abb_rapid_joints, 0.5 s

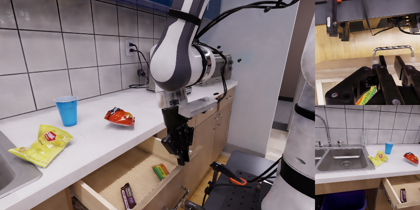R joints -12 1 6 -163 2 148 -2, 285 -24 186, -27 5 -96, 14 99 1, 20. Camera 87 394 508, 55 -78 -31, -82 -58 0
MoveAbsJ [-12.0,0.7,6.4,-162.8,2.4,147.9,-1.5], vmax, fine, tool0;
g_MoveTo 20.4;

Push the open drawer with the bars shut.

MoveAbsJ [-3.2,24.0,-2.0,-168.1,-10.7,182.5,6.4], vmax, fine, tool0;
g_MoveTo 20.3;
